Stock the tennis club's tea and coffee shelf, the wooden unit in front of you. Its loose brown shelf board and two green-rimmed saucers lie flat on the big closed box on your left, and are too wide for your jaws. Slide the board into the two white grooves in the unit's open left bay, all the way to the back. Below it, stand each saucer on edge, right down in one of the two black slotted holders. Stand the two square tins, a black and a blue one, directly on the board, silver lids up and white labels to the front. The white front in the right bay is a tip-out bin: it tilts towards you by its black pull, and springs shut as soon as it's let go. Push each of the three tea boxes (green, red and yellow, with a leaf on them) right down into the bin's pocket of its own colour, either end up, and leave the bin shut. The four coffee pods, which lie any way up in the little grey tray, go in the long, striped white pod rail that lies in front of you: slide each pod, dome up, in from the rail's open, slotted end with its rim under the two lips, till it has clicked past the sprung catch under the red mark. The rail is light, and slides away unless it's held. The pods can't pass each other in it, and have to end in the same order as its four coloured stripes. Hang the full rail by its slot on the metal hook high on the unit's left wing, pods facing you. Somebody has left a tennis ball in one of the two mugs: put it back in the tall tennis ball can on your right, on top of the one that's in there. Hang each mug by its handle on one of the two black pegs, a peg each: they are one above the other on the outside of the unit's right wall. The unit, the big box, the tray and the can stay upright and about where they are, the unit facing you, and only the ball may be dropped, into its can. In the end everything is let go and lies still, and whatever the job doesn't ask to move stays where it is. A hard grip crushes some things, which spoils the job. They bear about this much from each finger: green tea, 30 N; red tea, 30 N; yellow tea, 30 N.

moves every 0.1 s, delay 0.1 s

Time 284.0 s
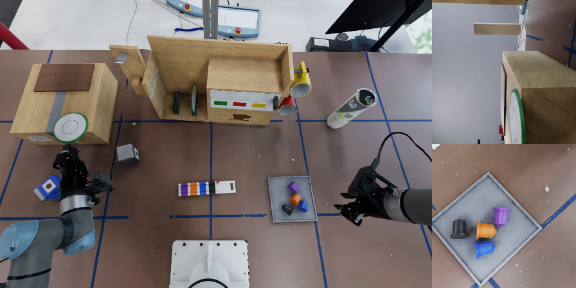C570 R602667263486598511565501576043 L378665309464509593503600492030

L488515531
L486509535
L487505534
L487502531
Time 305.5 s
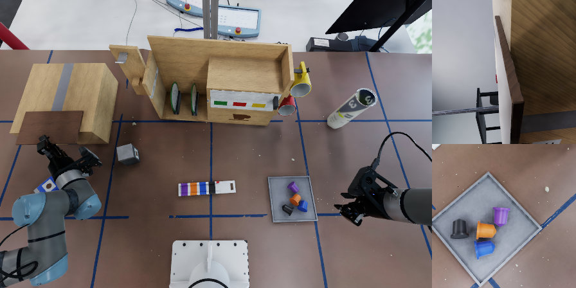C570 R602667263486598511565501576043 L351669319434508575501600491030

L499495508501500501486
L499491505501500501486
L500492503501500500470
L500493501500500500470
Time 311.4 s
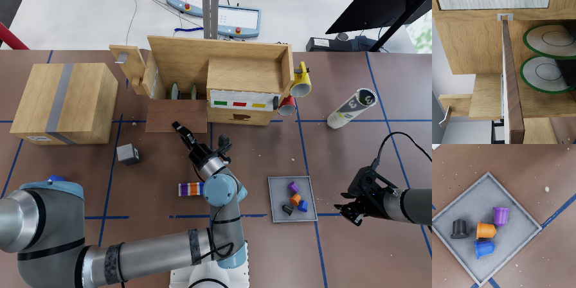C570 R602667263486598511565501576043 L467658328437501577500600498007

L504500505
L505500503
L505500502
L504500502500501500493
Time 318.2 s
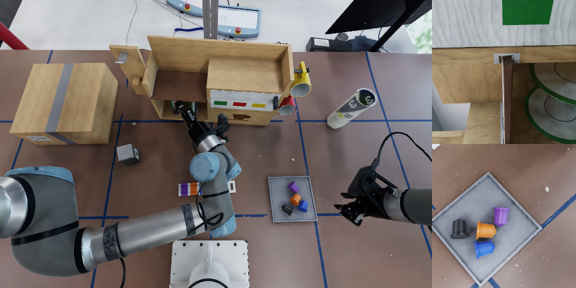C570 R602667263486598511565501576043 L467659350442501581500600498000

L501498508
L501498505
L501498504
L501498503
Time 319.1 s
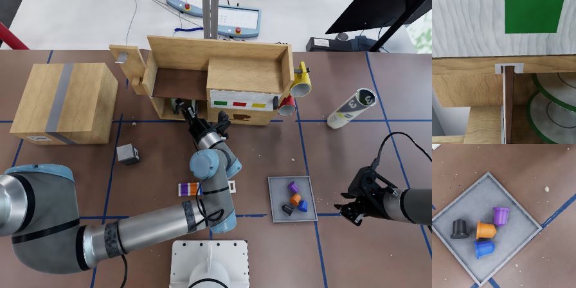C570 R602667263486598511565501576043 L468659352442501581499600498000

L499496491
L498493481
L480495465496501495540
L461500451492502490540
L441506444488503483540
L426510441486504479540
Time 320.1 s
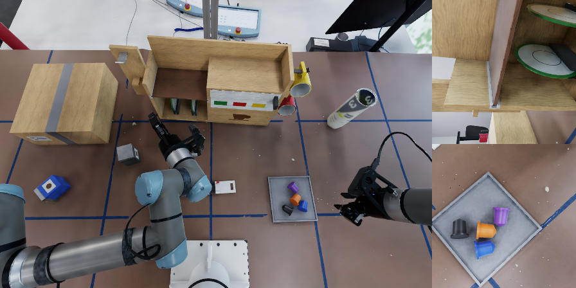C570 R602667263486598511565501576043 L445660333448525581522596484042

L410513442482505473534
L410513442482505473524
L411513441482505473510
L411512441482505473500
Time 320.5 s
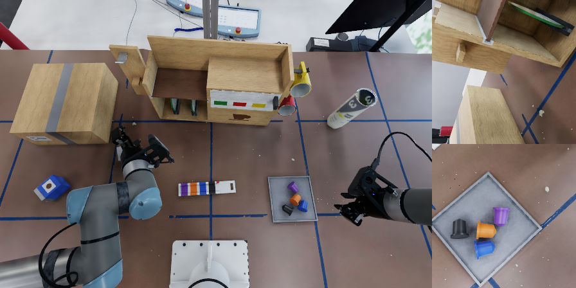C570 R602667263486598511565501576043 L420664318461550577544584468077

L411512441482505473500
L411512441482505473500
L412511442482506473500
L412511442482506473500
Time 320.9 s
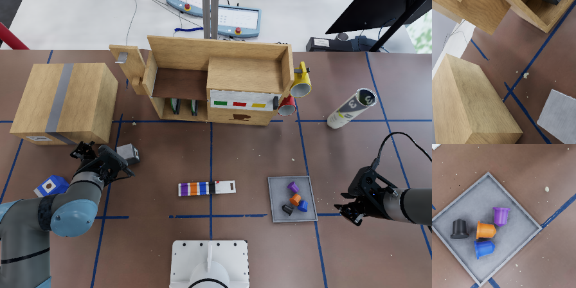C570 R602667263486598511565501576043 L398668304477568570560566455077

L412510441482506473500
L411510442482505473500
L409510442482505474500
L408510441482505474500
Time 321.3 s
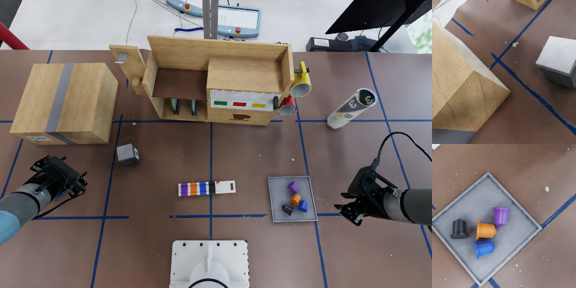C570 R602667263486598511565501576043 L377672291498580559570544444077

L408510442482505474500
L409509442483505474500
L416508447484504476500
L424507451486504478500
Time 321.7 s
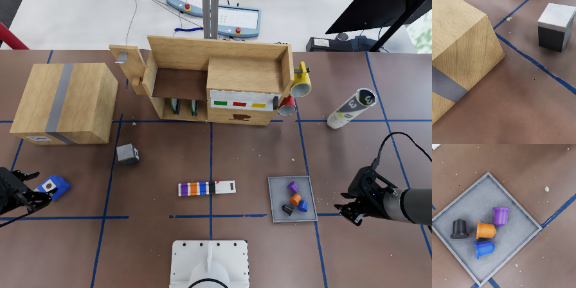C570 R602667263486598511565501576043 L356675278518586547575519436077

L440505461489503483500
L453503469491503487500
L469502479494502492500
L481501486496501495500
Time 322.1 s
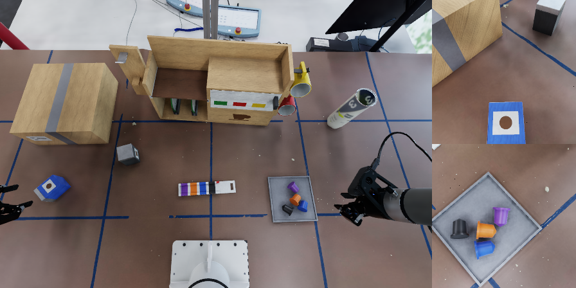C570 R602667263486598511565501576043 L342676269532587539574503433077

L490500492498501498500
L495500495
L497500497
L498500498
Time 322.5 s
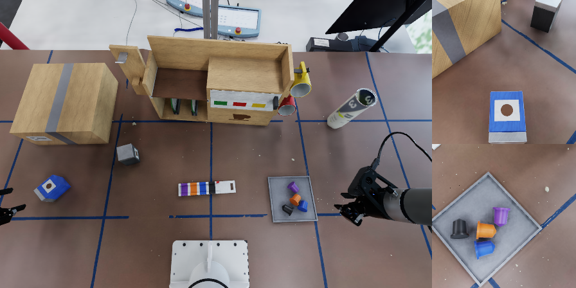C570 R602667263486598511565501576043 L340676268534586538574500433077

L498500498
L499500498
hold
hold
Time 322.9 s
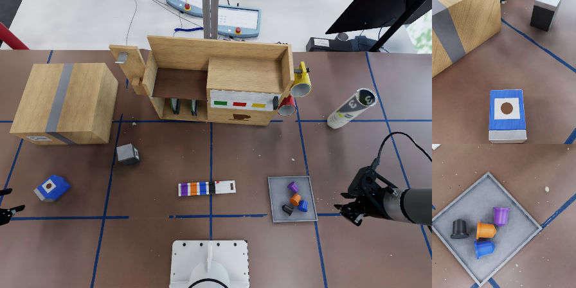C570 R602667263486598511565501576043 L340676267534587537574500433077

hold
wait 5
L504510505
L508520509
L513532515
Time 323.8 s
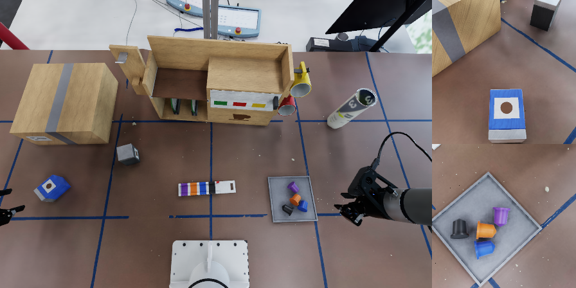C570 R602667263486598511565501576043 L340677268533587537574500433077

L516542519
L518545520499500500500
L518547521
L516541518
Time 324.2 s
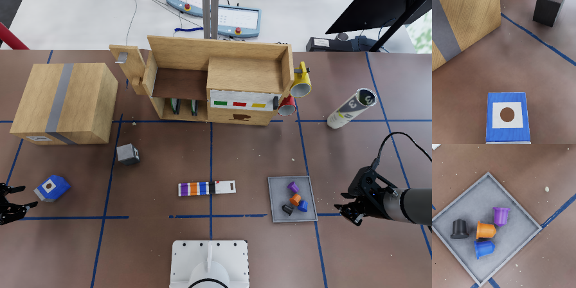C570 R602667263486598511565501576043 L344687272533587537574500433077

L514535515
L509524511500500500460
L506515507500500500460
L503508504500500500460
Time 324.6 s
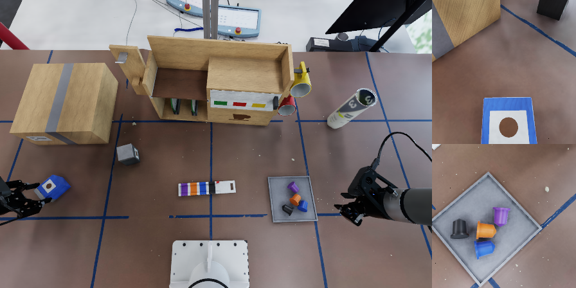C570 R602667263486598511565501576043 L347694275533587536574500433077

L501504502
L501502501500500500460
L500501500500500500460
L500501500500500501460
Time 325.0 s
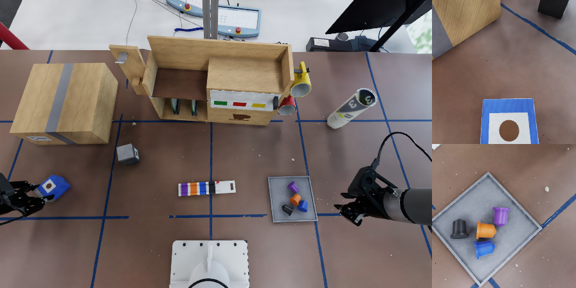C570 R602667263486598511565501576043 L347695276534587537574500433057

L501491500500501501460
L501480501
L516462507502507506490
L529446514505512512490
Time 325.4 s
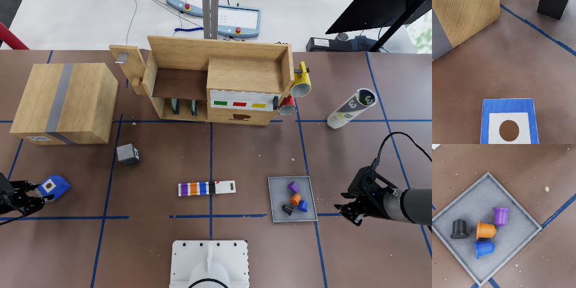C570 R602667263486598511565501576043 L348692276533587536573501432057

L549441524508520520490
L564440531511526526490
L575443536513531530490
L581446538514534532490
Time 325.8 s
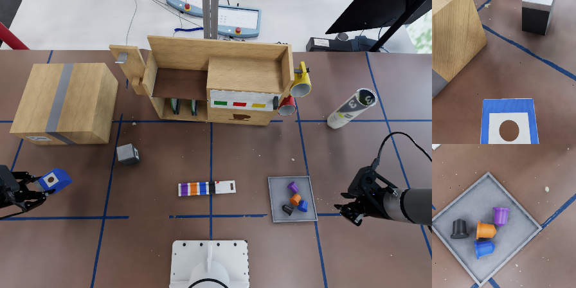C570 R602667263486598511565501576043 L360679282524589538559517421057

L586448541514535533490
L588450542514536534490
L590452542515536535490
L590453542515537536490
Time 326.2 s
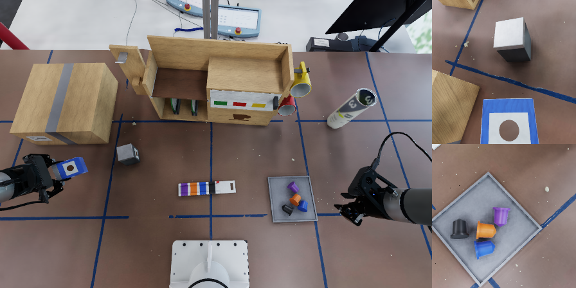C570 R602667263486598511565501576043 L381668292511589544526540412057

L591455542515537536490
L592456542515537536490
L593458543515538536490
L593459543515538536490
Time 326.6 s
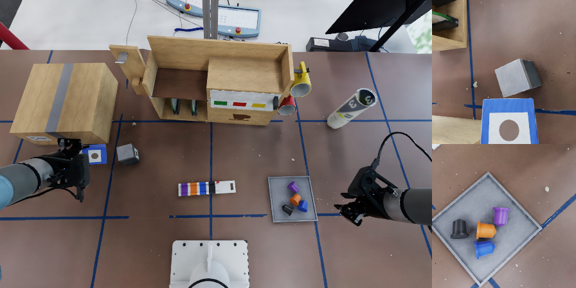C570 R602667263486598511565501576043 L400659302500585552490552415057

L594460544515538536490
L595460544516538537490
L595462544516538537490
L595464544516538537490
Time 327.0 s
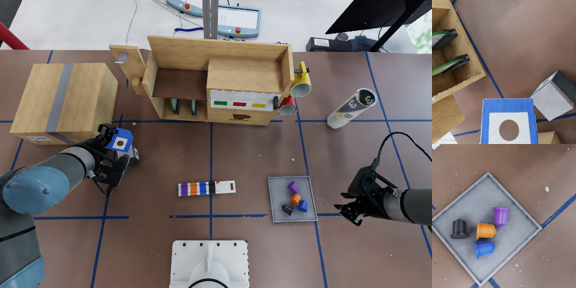C570 R602667263486598511565501576043 L425648314494576565444552435057

L596467545516538537490
L597470545516538537490
L598474545516538538490
L598477545516538538490
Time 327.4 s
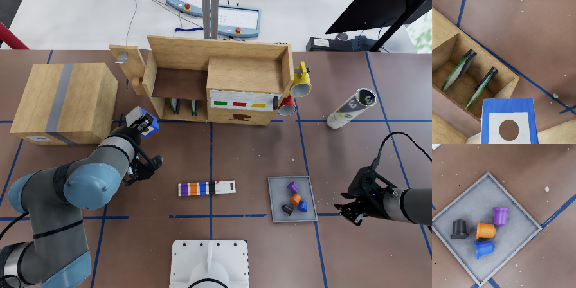C570 R602667263486598511565501576043 L448641325495564576414536464057

L594482547515536536490
L589486549515534534490
L572493555512527527490
L555498561509520520490
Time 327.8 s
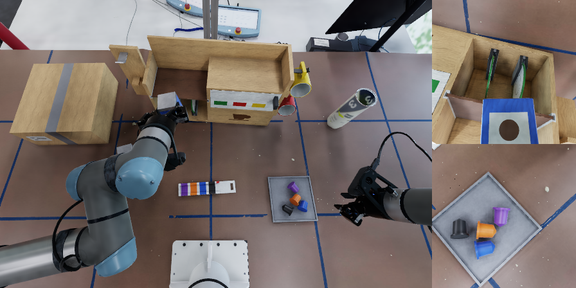C570 R602667263486598511565501576043 L468638335501555583401514492057

L536504564506513513490
L523509565503507507490
L513510556502504503490
L507509546
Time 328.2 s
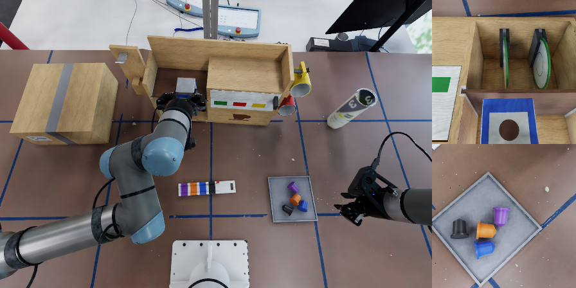C570 R602667263486598511565501576043 L479639351505550586400500506057

L504506531
L502503519
L501501510
L501500505
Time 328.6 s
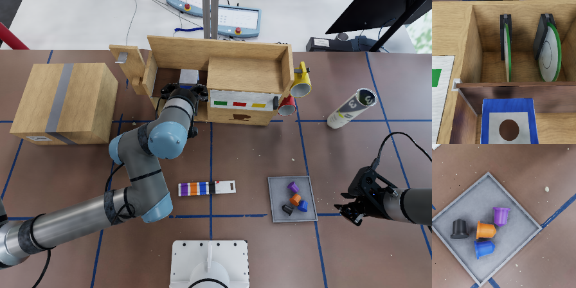C570 R602667263486598511565501576043 L480640358506550586400500507057

L500499503
hold
hold
hold
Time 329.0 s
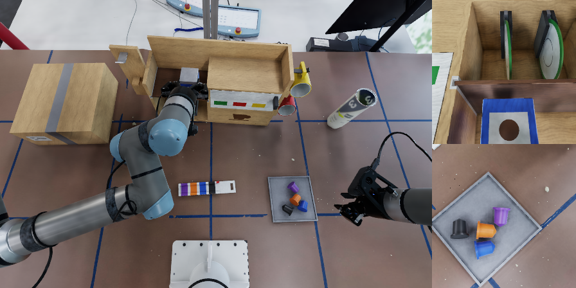C570 R602667263486598511565501576043 L480640359506550586400500507057

hold
hold
hold
hold
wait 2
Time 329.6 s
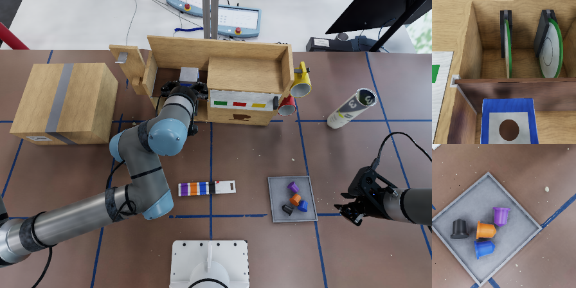C570 R602667263486598511565501576043 L480640359506550586400500507057

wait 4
L500506504
L501512508499500501490
L500516508
L501516507
L500511505500500500514
L500507503500500500510
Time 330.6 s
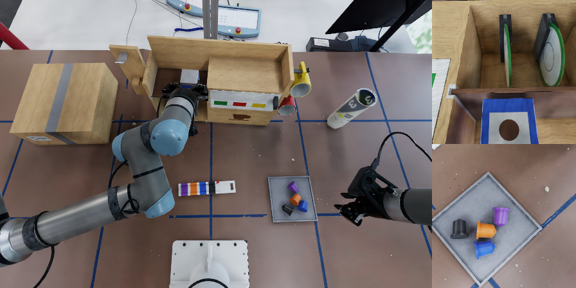C570 R602667263486598511565501576043 L480644360506551586400499507057

L500503502500500500510
L500502501500500500510
L500502501500500500510
hold
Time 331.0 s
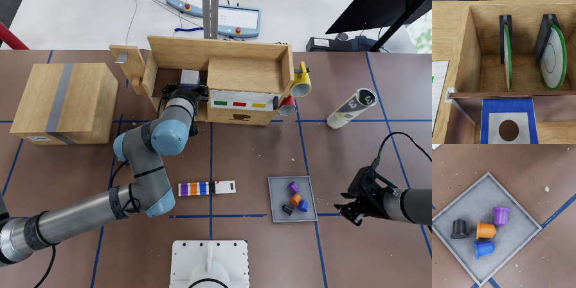C570 R602667263486598511565501576043 L480645361506550586400499507067

hold
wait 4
L499494491
L499488481
L495481466498501501500
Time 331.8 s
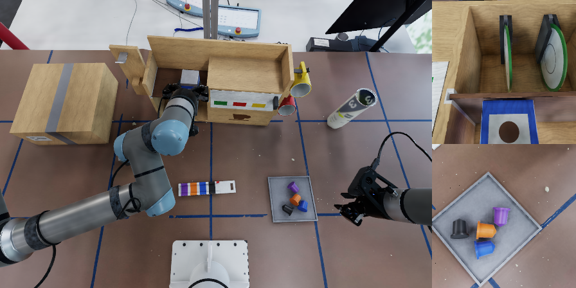C570 R602667263486598511565501576043 L480645360506550586400500507067

L492477452497502502500
L478488448489509509509
L465501447481517516509
L454516450473523522509
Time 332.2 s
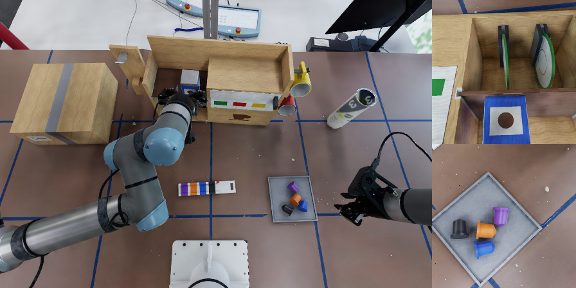C570 R602667263486598511565501576043 L477640349507555583401496511067

L446525453468528526509
L440530456465530528506
L438532456464531528500
L437533457463532529500
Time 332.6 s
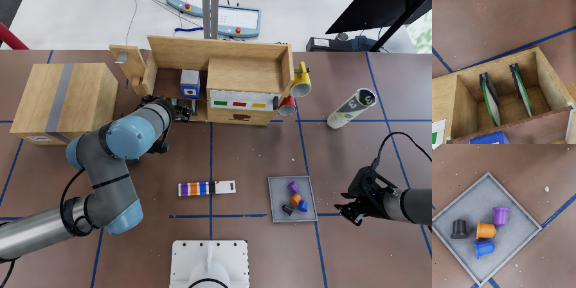C570 R602667263486598511565501576043 L465647339510577563409481537076

L436533457463532528500
L436533457462532529500
L435533457462532528500
L435532457462532529500
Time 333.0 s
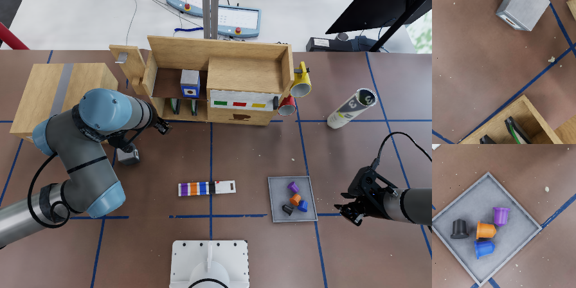C570 R602667263486598511565501576043 L450655329501594534429477566076

L435532458462532528500
L438531459463531528500
L439530461465530527500
L450524468471524522500
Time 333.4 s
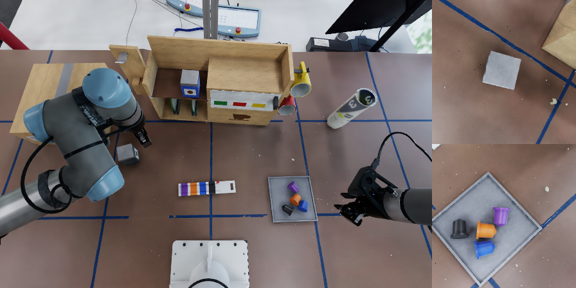C570 R602667263486598511565501576043 L435664319483598506454487588076

L459519474476519518500
L473512483484513512500
L483507489490508507500
L491504494495504504500
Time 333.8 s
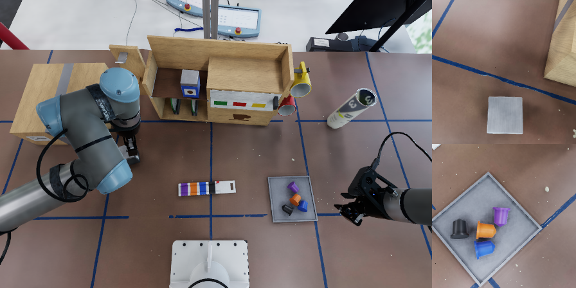C570 R602667263486598511565501576043 L425668313469595492469498595076

L496502496497502502500
L498501498
hold
hold
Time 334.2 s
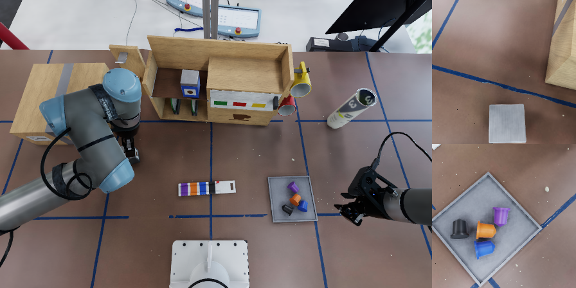C570 R602667263486598511565501576043 L424668312467594490471500596076

hold
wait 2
L497511499
L493522498
L489535497
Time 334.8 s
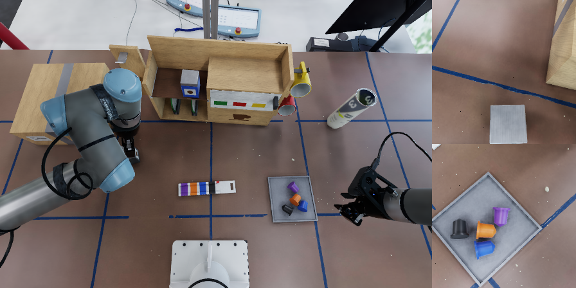C570 R602667263486598511565501576043 L424669312467594490471500596076

L484546496
L482550496
L481551495
L483544496
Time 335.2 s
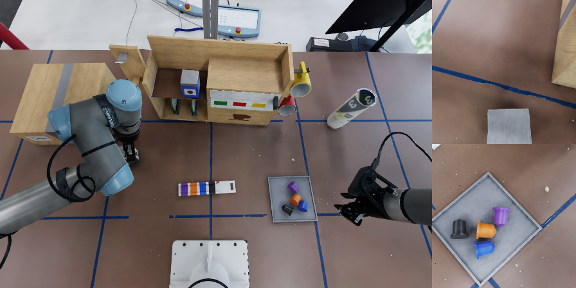C570 R602667263486598511565501576043 L421679311467594490471500596076

L485538496
L490526498500500500460
L493516499500500500460
L496508499500500500460
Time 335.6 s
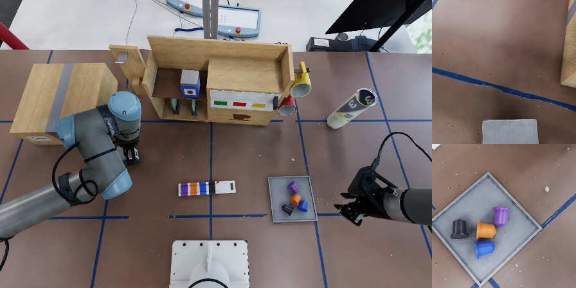C570 R602667263486598511565501576043 L418688310467594490471500596076

L497504500
L498502500501500500460
L498500500501500500460
L498498500501500500460
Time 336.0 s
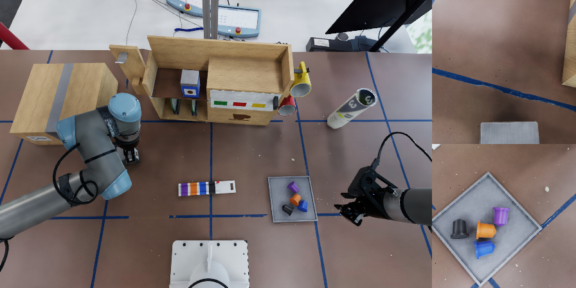C570 R602667263486598511565501576043 L418689310467594490471500596057

L498498500501500500460
L499498500
hold
hold
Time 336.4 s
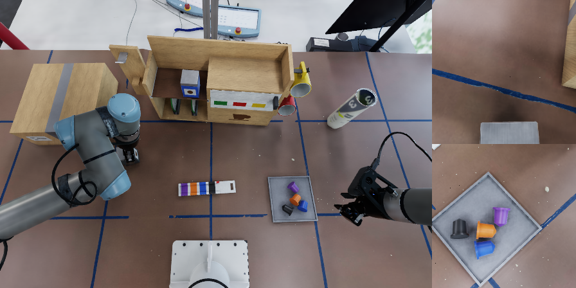C570 R602667263486598511565501576043 L417689310467594490471500596057

hold
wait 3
L500490501
L501479501
L508461507499511500490
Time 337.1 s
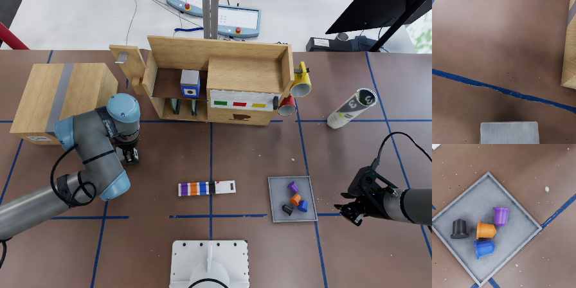C570 R602667263486598511565501576043 L417688310467594491471500596057

L516446514499522500490
L526443522500535500490
L532444528500544500490
L536448531500550500490
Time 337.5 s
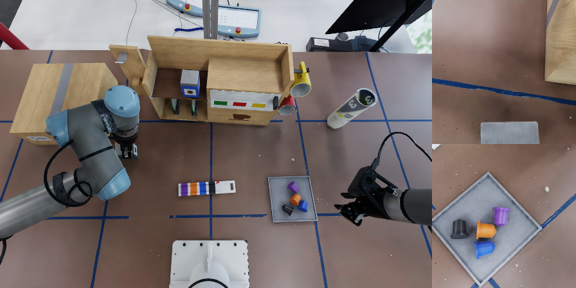C570 R602667263486598511565501576043 L422676313466594497491500600057

L539450533500554500490
L541452533500555500490
L542453533500556501490
L543454533500557501490
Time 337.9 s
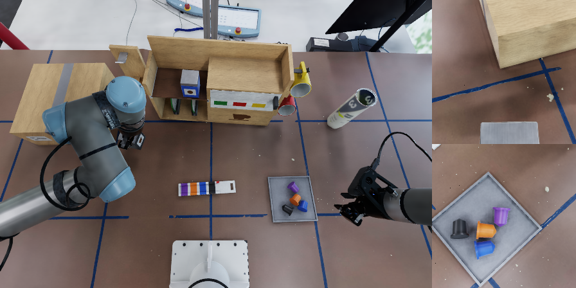C570 R602667263486598511565501576043 L431664321468594512535500594057

L543454533500557500490
L543454533500557500490
L543454534500557500490
L543453534501556500490
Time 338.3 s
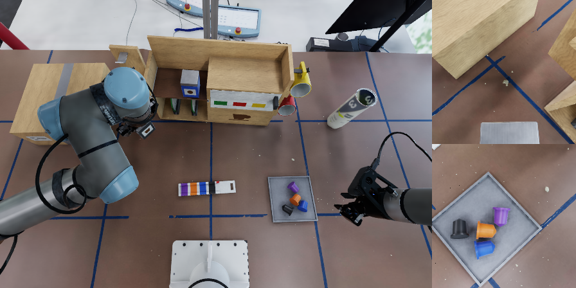C570 R602667263486598511565501576043 L441654329477594524574501567057

L543453534501556500490
L543454538501556500490
L543456541501555500490
L537467550501547500490
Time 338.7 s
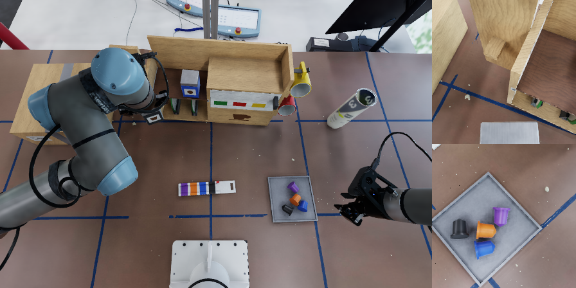C570 R602667263486598511565501576043 L451643337491594532597500526057

L531478558500538500490
L522491563500525500490
L515500566500515500490
L509505557500508500490
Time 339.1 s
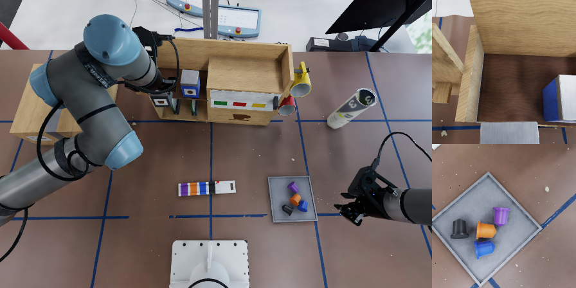C570 R602667263486598511565501576043 L458638350501594533600500496057

L505506547500504500490
L503504532
L501502520
L501501511
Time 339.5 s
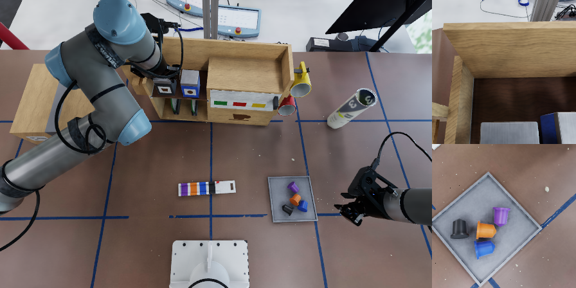C570 R602667263486598511565501576043 L460640360502594533600500493057

L500500506
L500499504
L500499503
L500499502
